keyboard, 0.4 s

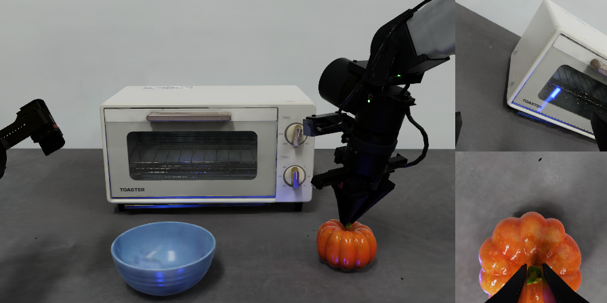R 170 271 600, -12 97 22, 85 -1 52, 9. L -254 162 565, 13 18 97, 87 -50 -2, 88. Camera 339, 0 28 96, 100 0 0

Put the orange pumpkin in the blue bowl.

R> a1 r28 x9 L> d1 r2 w4 i2 e2 j4
